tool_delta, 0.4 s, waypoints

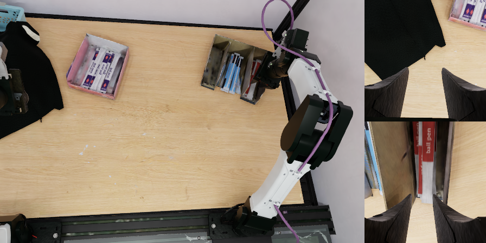R 388 780 489, 0 90 43, 92 17 -35, 29. L -324 648 309, -3 66 75, 100 0 4, 47. Camera 853, 14 92 38, 99 -15 0

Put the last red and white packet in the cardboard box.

R534478412497506497519 L500500500500500500501
